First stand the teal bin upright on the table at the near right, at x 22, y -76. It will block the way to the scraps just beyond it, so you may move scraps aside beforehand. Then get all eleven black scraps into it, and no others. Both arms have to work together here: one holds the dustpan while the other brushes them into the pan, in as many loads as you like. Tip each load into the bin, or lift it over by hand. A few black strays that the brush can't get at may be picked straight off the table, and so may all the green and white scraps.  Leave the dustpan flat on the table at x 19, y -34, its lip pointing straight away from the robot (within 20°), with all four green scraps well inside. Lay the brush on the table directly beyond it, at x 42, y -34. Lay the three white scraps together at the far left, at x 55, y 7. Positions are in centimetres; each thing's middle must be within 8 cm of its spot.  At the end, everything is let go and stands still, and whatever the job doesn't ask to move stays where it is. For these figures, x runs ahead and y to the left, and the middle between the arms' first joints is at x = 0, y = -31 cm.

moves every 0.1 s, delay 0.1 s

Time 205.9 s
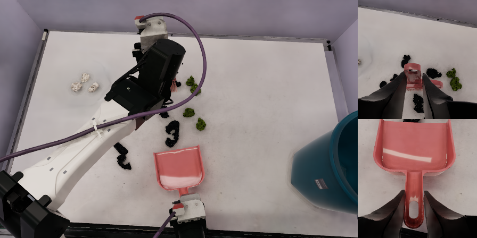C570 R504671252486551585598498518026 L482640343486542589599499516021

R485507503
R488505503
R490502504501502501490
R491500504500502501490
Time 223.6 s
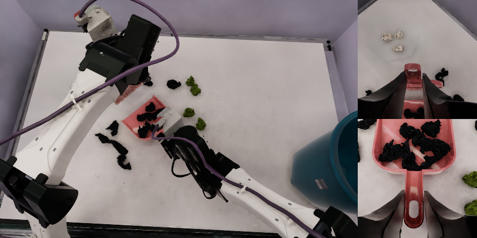C570 R490677298442553562573500568026 L452638341442550565573497568021

R490461512518501518490 L502503500498502503490
R488456515520501519490 L502503500498502502490
R486454516520501520490 L501503500
R488459514520501519490 L500503500
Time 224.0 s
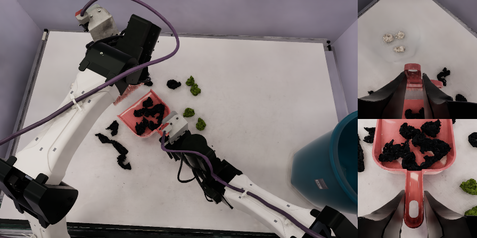C570 R489672300436536568573501568026 L452638341442549565574499567021

R490466513519501518490 L500503500
R490470513519501517490 L501503499
R491469512519501518490 L500502499
R493469510516501515490
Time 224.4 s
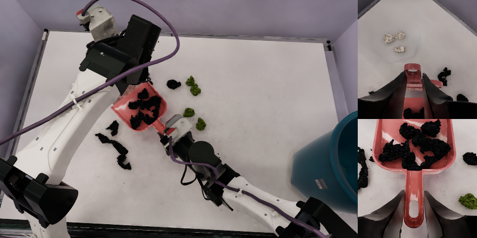C570 R487670302433520572573501568026 L452638341442549565574500567021

R495468509513501512490
R496469507511501509490
R497473505509501507490
R498479504507501505490
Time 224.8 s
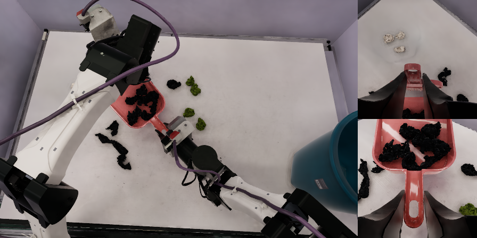C570 R486667303432510573573502568026 L452638341442549565574500567021

R500484504505501503490
R500488504504501502490
R500491503503501501490
R500493502
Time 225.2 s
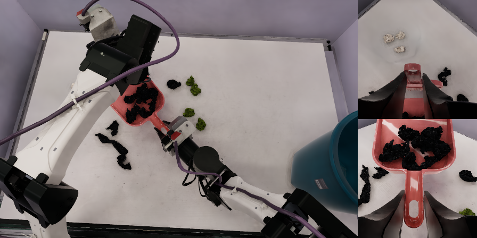C570 R485664304432506573573501568026 L452638341442549565574500567021

R500494502
R500495501
R500496501
R499496501
